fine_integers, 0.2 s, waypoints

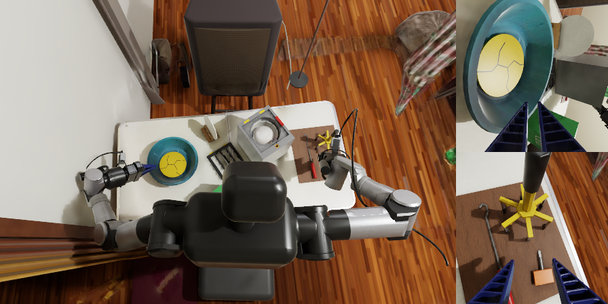R 357 -450 156, 57 -23 -79, -17 -97 16, 49. L 285 399 147, 47 -68 -56, 33 -46 83, 15. Camera -45 28 1403, 31 1 -95, 2 -100 -1
35650,-44962,15603,27836,-1646,9147,4874,28507,39862,14690,20886,6642,3424,1455

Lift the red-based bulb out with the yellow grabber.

37909,-44662,18051,28193,-1487,8370,4850,28397,39882,14615,20879,6648,3355,1357
